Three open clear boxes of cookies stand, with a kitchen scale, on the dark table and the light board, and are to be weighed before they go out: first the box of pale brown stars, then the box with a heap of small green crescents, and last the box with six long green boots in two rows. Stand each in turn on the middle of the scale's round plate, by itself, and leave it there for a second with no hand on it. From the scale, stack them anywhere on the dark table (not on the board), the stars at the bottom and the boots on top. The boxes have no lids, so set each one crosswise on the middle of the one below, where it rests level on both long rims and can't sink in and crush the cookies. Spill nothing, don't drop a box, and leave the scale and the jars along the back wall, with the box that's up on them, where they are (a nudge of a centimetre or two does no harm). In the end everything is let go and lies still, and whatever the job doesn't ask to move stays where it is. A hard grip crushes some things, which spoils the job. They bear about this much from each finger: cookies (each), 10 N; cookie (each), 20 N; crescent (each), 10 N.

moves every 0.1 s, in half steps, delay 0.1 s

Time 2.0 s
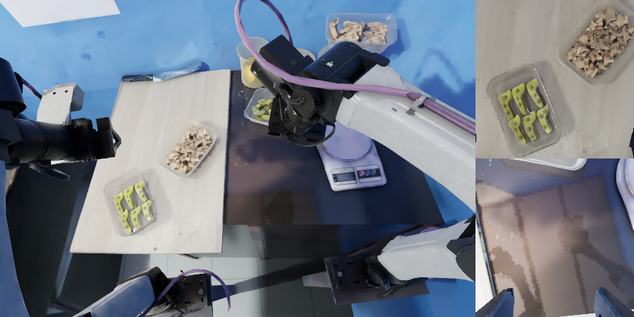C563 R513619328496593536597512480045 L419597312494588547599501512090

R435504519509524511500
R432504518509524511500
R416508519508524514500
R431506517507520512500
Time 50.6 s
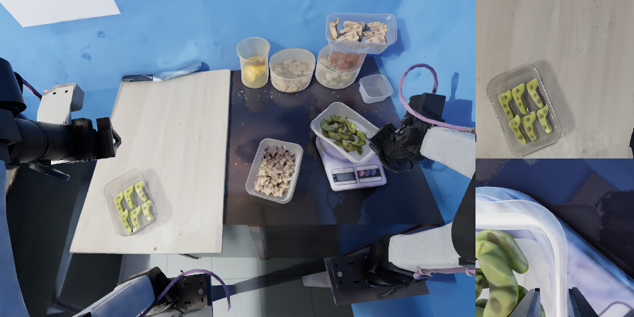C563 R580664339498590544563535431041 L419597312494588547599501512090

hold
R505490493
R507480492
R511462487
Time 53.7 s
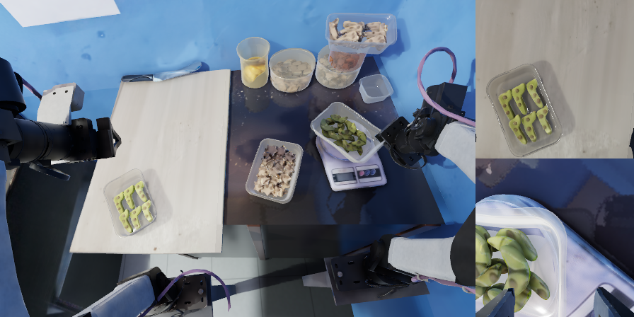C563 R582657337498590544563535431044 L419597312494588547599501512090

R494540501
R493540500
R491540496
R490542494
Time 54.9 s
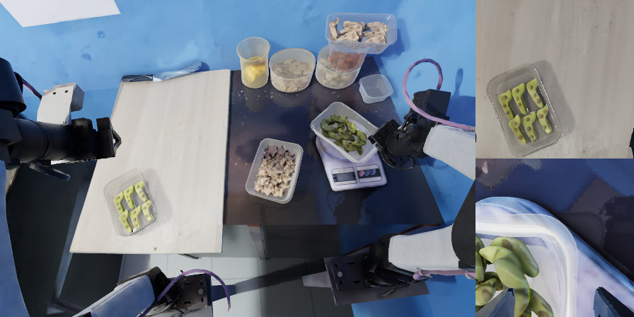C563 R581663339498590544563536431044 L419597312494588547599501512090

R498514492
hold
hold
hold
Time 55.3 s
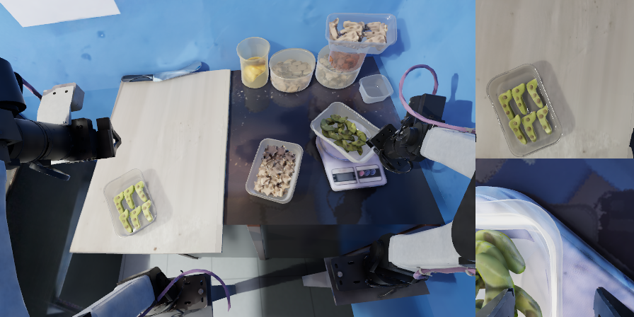C563 R581665338498590543563535430044 L419597312494588547599501512090

hold
hold
hold
R500500500500500500460
R500500500500500500460
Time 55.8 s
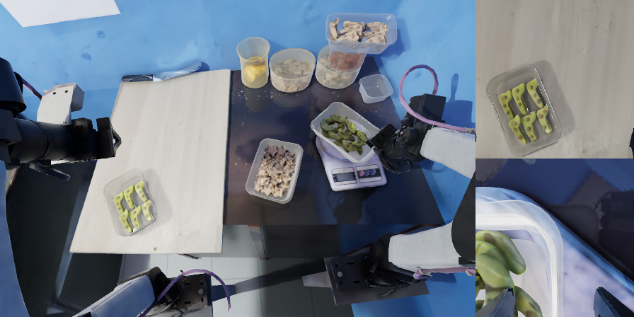C563 R581665338498590543563535430024 L419597312494588547599501512090

R500500500500500500476
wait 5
R500488500
R500476500
R500456500
R500436500
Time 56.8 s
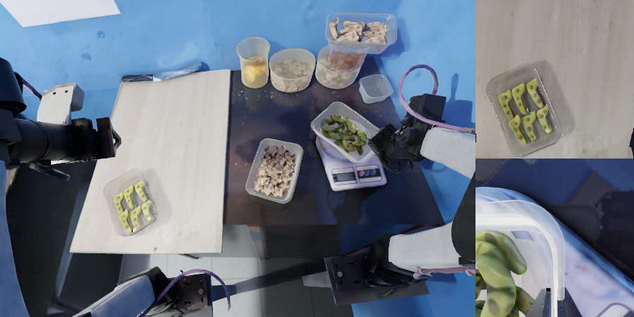C563 R580664338498591542563534430003 L419597312494588547599501512090

R500440504
R503448512506500499497
R502464515507500500497
R501470513507500500497
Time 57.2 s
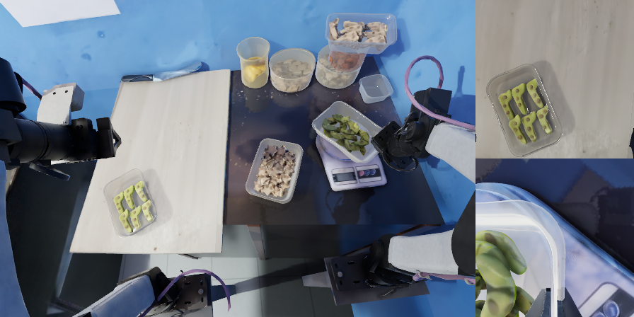C563 R580661336498592539562532429003 L419597312494588547599501512090

R502468520509500499497
R503466521511500498497
R503468521511500498497
R503476517509500499497
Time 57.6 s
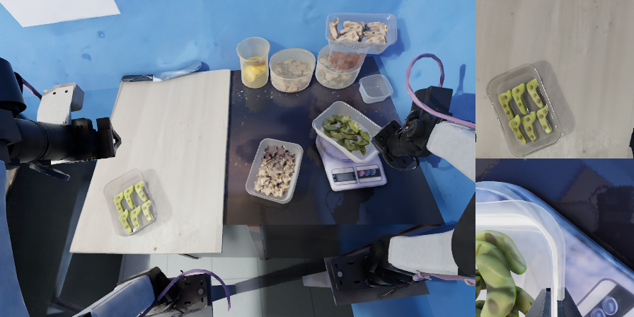C563 R581658337499591541563533429003 L419597312494588547599501512090

R500488507
R497498502
hold
hold
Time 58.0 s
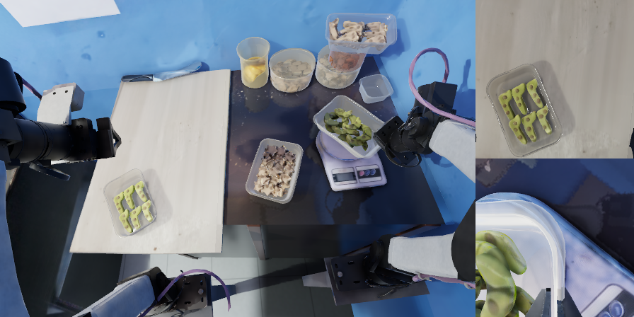C563 R581657338499591542562534430003 L419597312494588547599501512090

R484498496501498502497
R470496492500496500497
R443492482500486500497
R426494471498480501497
R428502463496480500497
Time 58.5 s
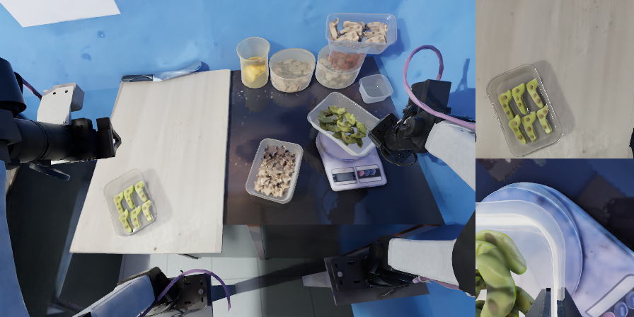C563 R574653339496589546567537436003 L419597312494588547599501512090

R427508457491480501497
R426512455490478499497
R425512453490478499497
R425512453491478496497
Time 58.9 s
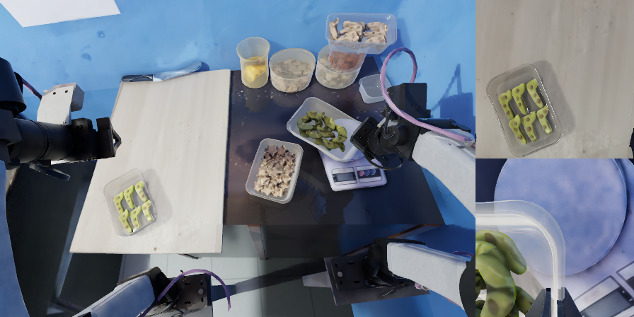C563 R560650335488589545576537446003 L419597312494588547599501512090

R426514455491478496497
R429514458493480495497
R431520457493480495497
R432522458493480495497
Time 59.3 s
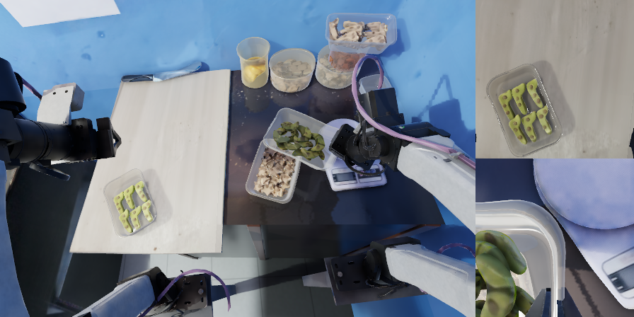C563 R545649330481589542583537458003 L419597312494588547599501512090

R436524461494482494497
R462522471494490494497
R475536477496494493497
R484544484497496495497
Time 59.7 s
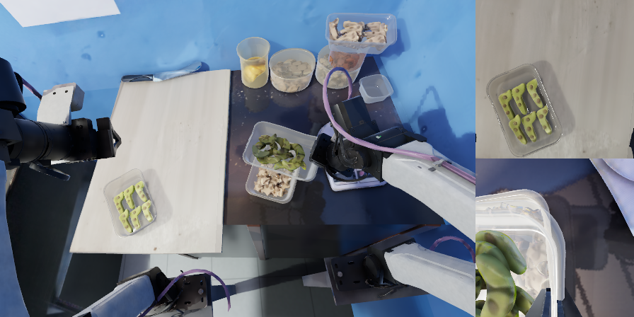C563 R535650325476589538587537467003 L419597312494588547599501512090

R485550486499496494497
R480548489499494494497
R483542494500496496497
R490534499
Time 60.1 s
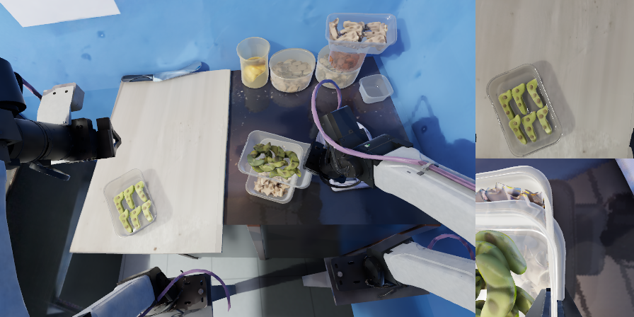C563 R531655323475590536589536471003 L419597312494588547599501512090

R498534501
R504534502
R507538500499502494497
R509540499499502494497
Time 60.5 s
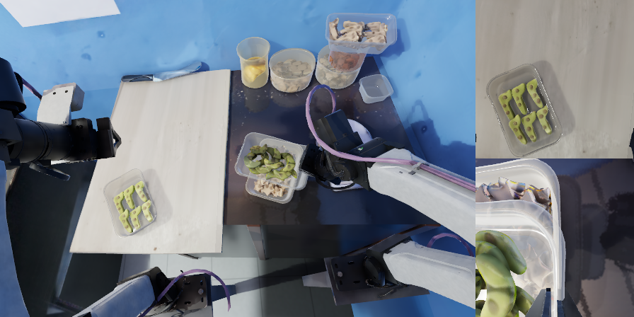C563 R529657323475590537588537471003 L419597312494588547599501512090

R508540498499500494497
R509534499
R509528499
R509522499
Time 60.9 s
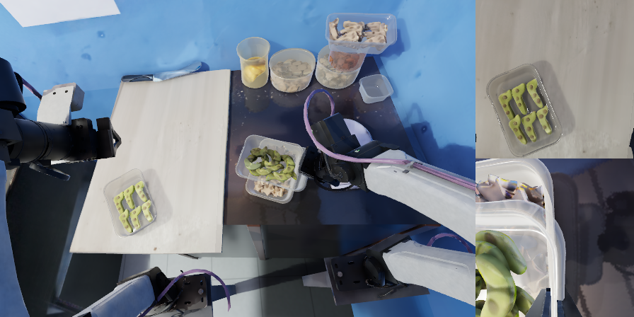C563 R529659323475590536588537471003 L419597312494588547599501512090

R508522498
R510524497499502494497
R510524497499502494497
R509520495499500494497
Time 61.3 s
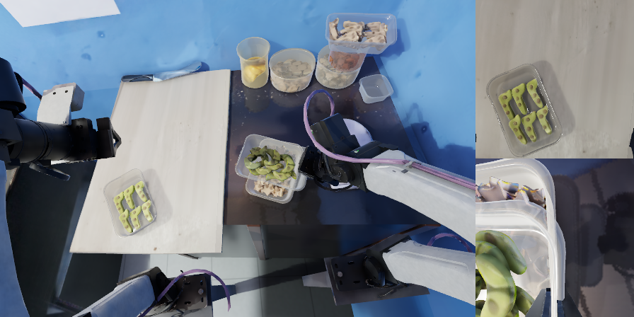C563 R530660323476590536589536471003 L419597312494588547599501512090

R506510499
hold
hold
hold
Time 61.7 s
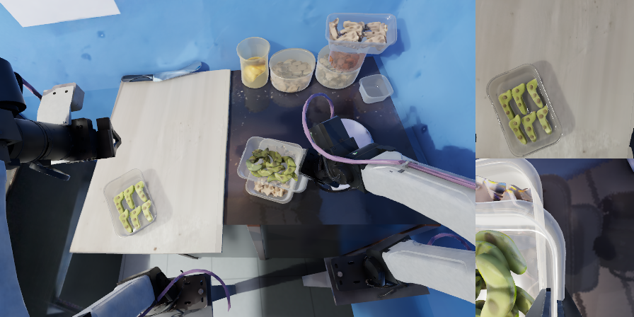C563 R530661323477590537589535470003 L419597312494588547599501512090

hold
hold
hold
hold
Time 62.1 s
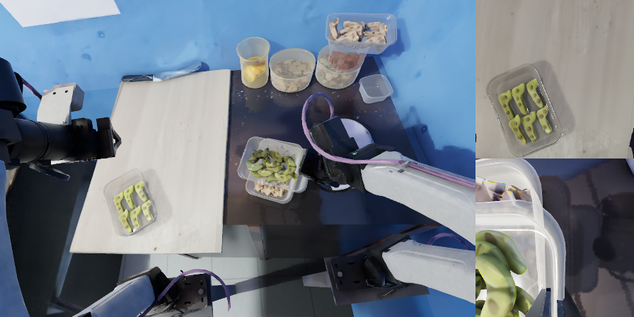C563 R531661323477590537589534471003 L419597312494588547599501512090

hold
R499500498498500501540 L488494495500498500460
R501500497498500501540 L475488493502496499460
R501500497498500501529 L453474486505486501474
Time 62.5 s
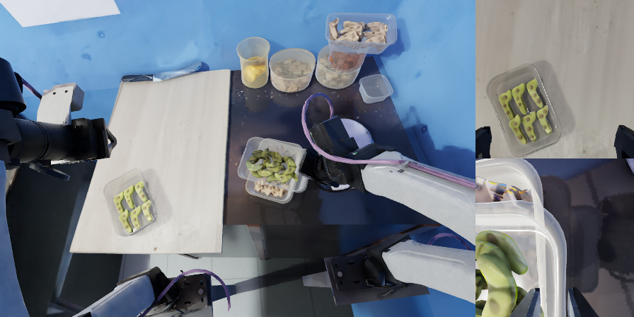C563 R530661323477590537589535471041 L418597311493588547599501513051

R500500496 L436464481510478501494
R500500496 L450468485510482501500
R506488494 L449468483510480501500
R510476494 L444466484512478500500
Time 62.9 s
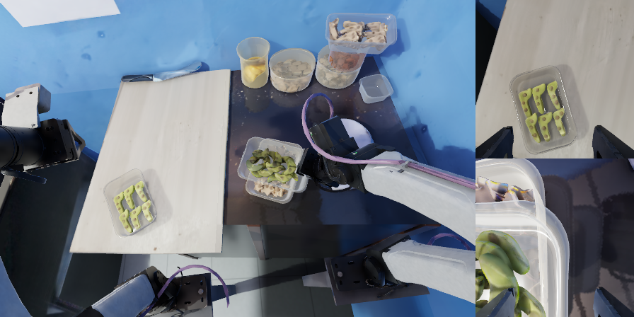C563 R530661323477590537589535471044 L409593308486586549597501526046

R510474494 L450468485510480501500
R510446494502498499500 L463474492507488500500
R511420496 L476482498
R513410495503496498500 L478486499503500498500
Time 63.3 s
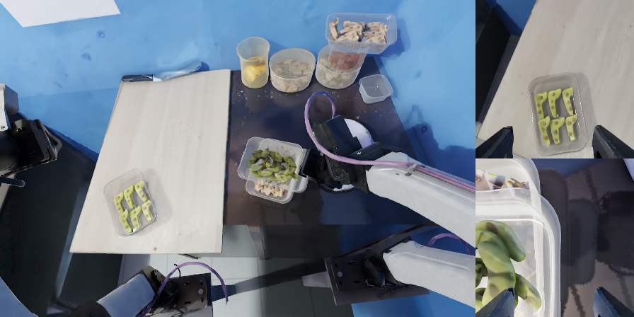C563 R531656321477590536590534472044 L401588306479584551593501536046

R485422486505492497500 L486490499
R461446472503486494500 L498494501
R441460465504484491500 L504494502
R431464473507488492500 L502494503
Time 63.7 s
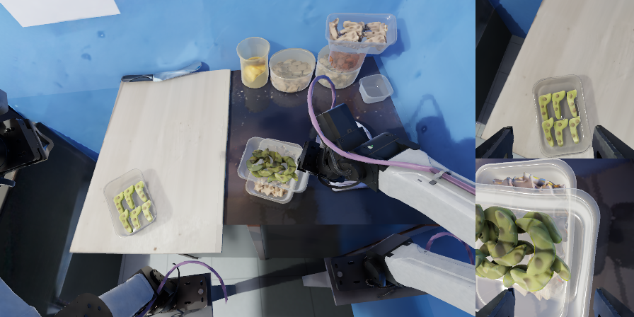C563 R525646318473589537592535482044 L399588305479583551593501537046

R429468485510492494500 L501494502
R428476491510494494500 L501494502
R456484500509502495500 L501496502
R451482503511502496500
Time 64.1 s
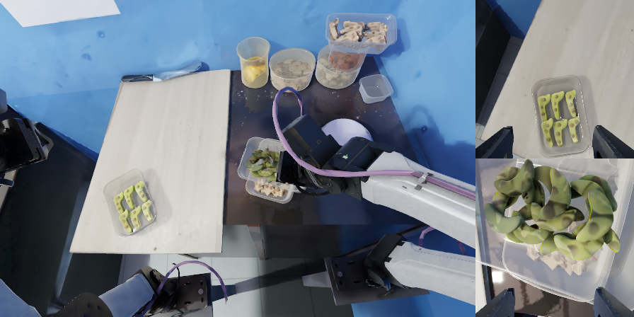C563 R513644313472589536595532494044 L399587305480583552593501536046

R440478505515500498500
R419474503516494500500
R438476508514498501500
R439474510515500503500
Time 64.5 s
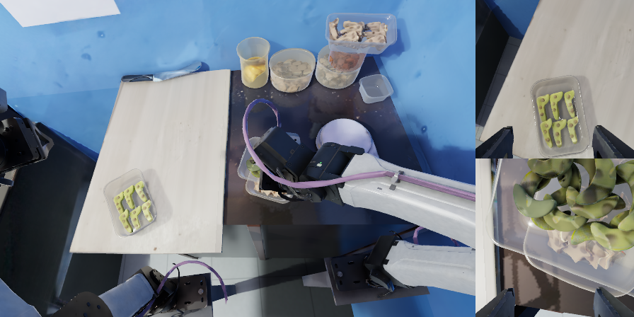C563 R502644311472589537595530501044 L399587306480583552594500535046

R432474507515498503500
R415474501517492502500
R434478506514496504500
R437478507515498503500
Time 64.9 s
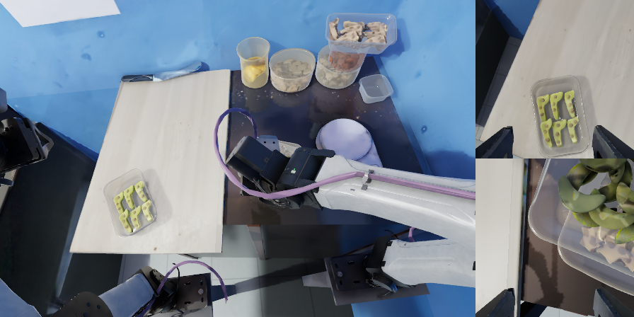C563 R491643309470587539595529509044 L399587306480583552594500535046

R431476505515496503500
R412474500517492502500
R432476502514494504500
R436478505514496504500
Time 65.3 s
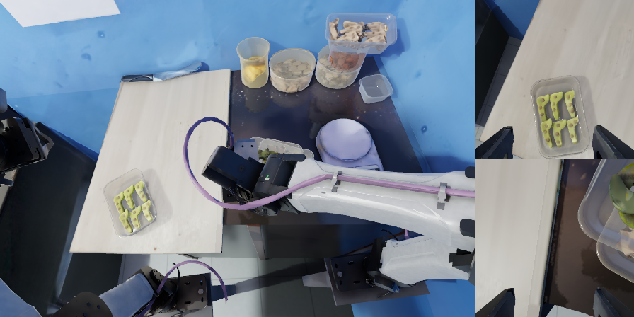C563 R480641307467585541594528517044 L399587306480583552594500535046

R433478504515494503500
R412478500518490503500
R430480499514492504500
R434480501515492503500
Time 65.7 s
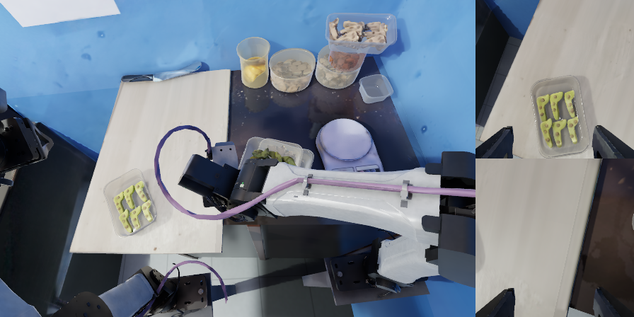C563 R469641305464583542593528524044 L399587306480583552594500535046

R429478502515492503500
R411476498518488503500
R432482498515490503500
R433482500515490503500
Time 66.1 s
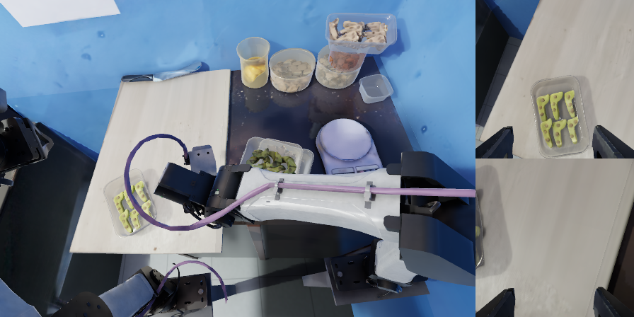C563 R458640303460581543591528531044 L399587306480583552594500535046

R428482500515490503500
R410478496518486503500
R432484495514490501500
R441484497514490501500
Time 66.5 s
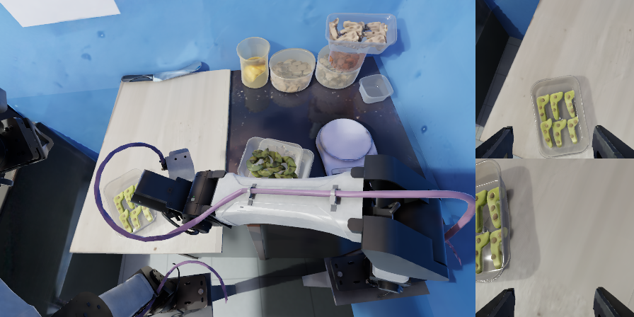C563 R447638301456579543588527539044 L399587306480583552594500535046

R447484501513492502500
R444484503513492502500
R449488500513494502500
R458492499512496500500
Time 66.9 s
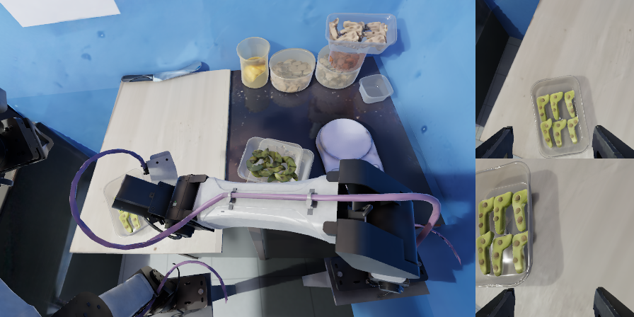C563 R439637300453577543585527545044 L399587306480583552594500535046

R466492501510496501500
R471490503508498502500
R475490505507500500500
R472490504507502500500
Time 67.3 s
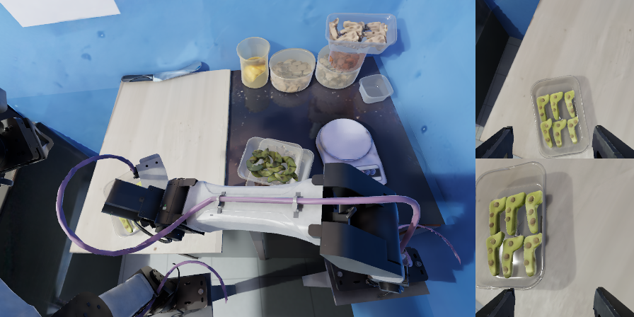C563 R436637299452576544584526548044 L399587306480583552594500535046

R473492502507502500500
R478496501506502499500
R488500503505502497500
R492500507505502497500
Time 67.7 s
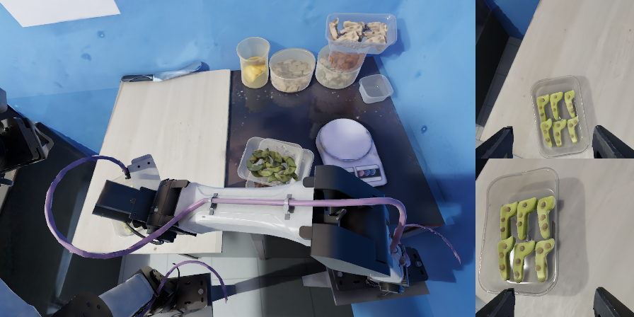C563 R432636299450575544583527549044 L399587306480583552594500535046

R497500506505502497500
R497498506505502497500
R497498506
R497498506505504497500
R497500506
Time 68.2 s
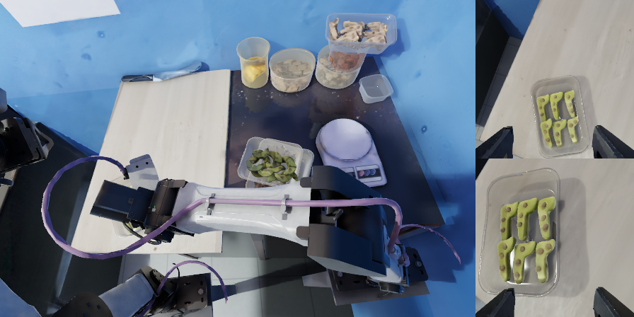C563 R431636299451575545584526549044 L399587306480583552594500535046

hold
hold
hold
hold
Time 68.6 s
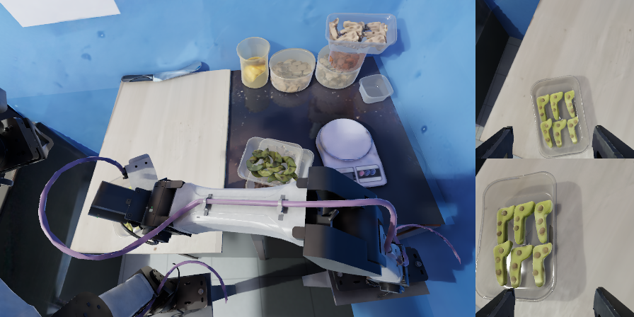C563 R432636300452575546584524548044 L399587306480583552594500535046

hold
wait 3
R492508507
R486516512
R472534528
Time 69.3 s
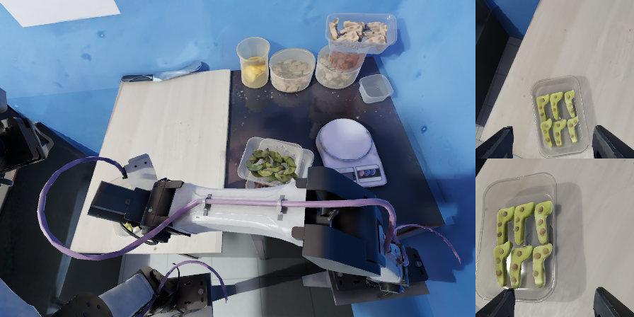C563 R431637300453575546584524548044 L399587306480583552594500535046

R460548542
R459544540
R458544547
R454542548500498507500
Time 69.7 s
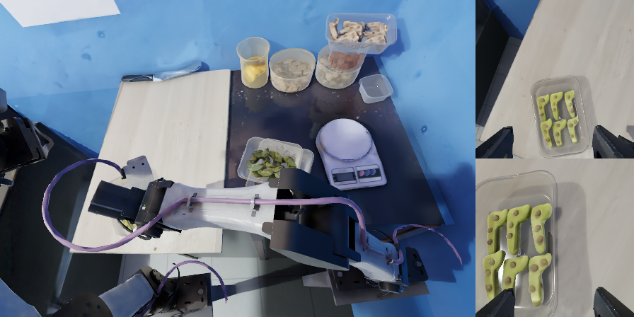C563 R426646305455576547585521547044 L399587306480583552594500535046

R451534542499496510500
R448544542498496508500
R451552540497496506500
R453548539497496506500
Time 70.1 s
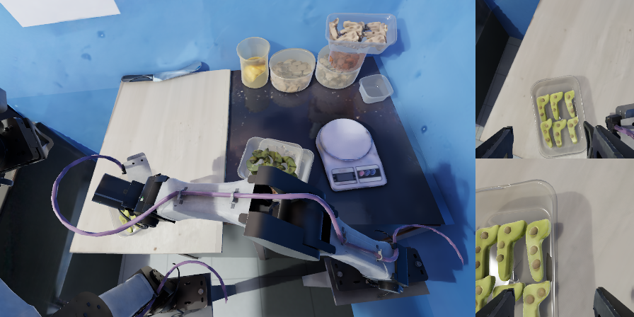C563 R419654311454575547585522547044 L399587306480583552594500535046

R463548528499496505500
R472542519
R474534511499498505500
R474526508499498505500
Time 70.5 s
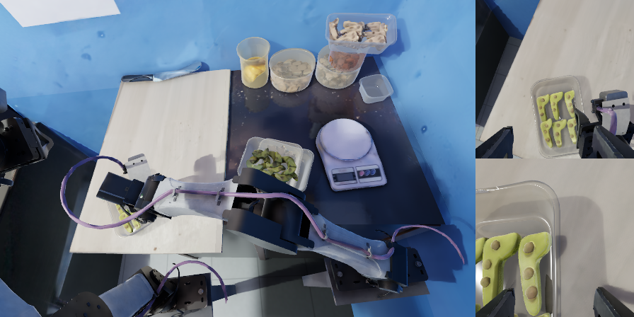C563 R415663314454576547585522548044 L399587306480583552594500535046

R477520509497498506500
R482516508497498506500
R487516505499498505500
R489516504499498505500
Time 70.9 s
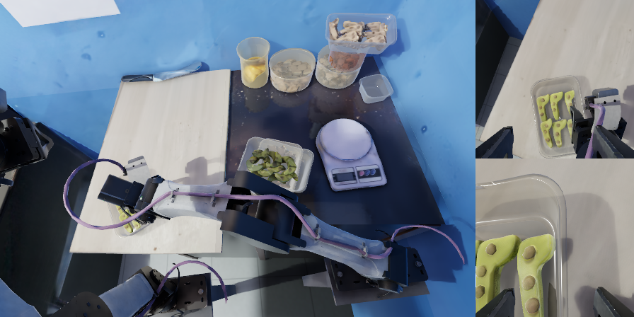C563 R413666315454575547585522548044 L399587306480583552594500535046

R488516503499498505500
R489518502
R490516503
R491512505
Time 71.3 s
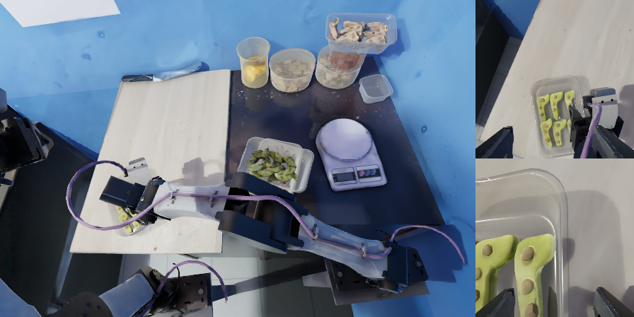C563 R412669315454575547585523548044 L399587306480583552594500535046

R492504507
R492500507
R493498504
R493498504
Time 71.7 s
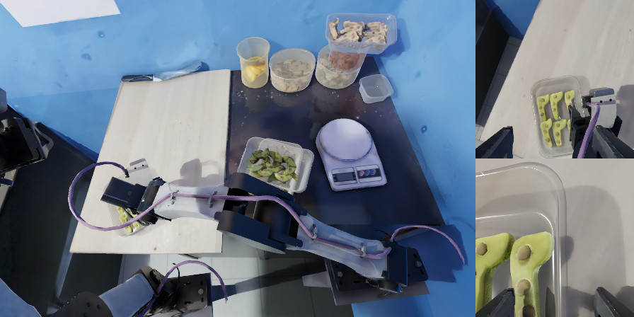C563 R412669315453575547585523548044 L399587306480583552594500535046

R494500501
R496502500
hold
R501504502
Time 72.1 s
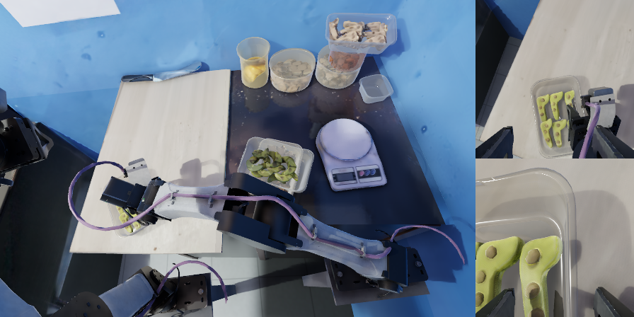C563 R411669314451574546584525548044 L399587306480583552594500535046

R503504501
R504504502
R504504502
R504504502
R504504502
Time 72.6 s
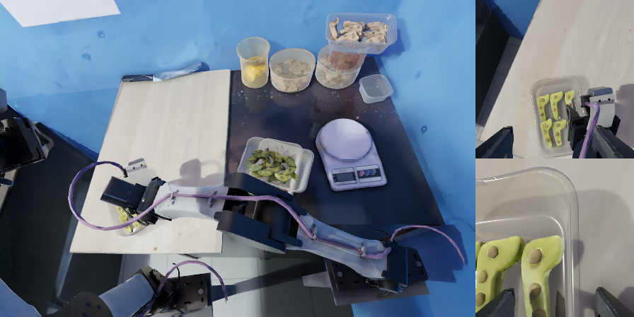C563 R411669315451574546584525548044 L399587306480583552594500535046

R503504501
R502504499
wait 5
R502500499499500498460
R502502499499500498460
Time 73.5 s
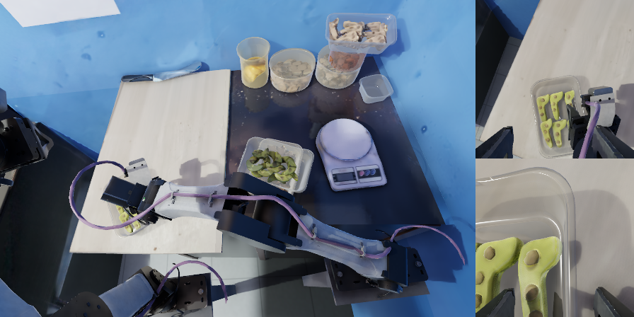C563 R411669315451574546584525548024 L399587306480583552594500535046

R502500499500500500476
hold
hold
hold
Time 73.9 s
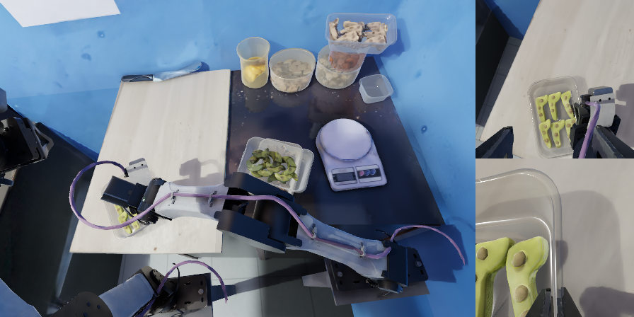C563 R411669315452574546584525548003 L399587306480583552594500535046

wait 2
R502488499
R502476499
R502456499
R502436499
R502412499
R500390500
R496394500
R490402503502500508498
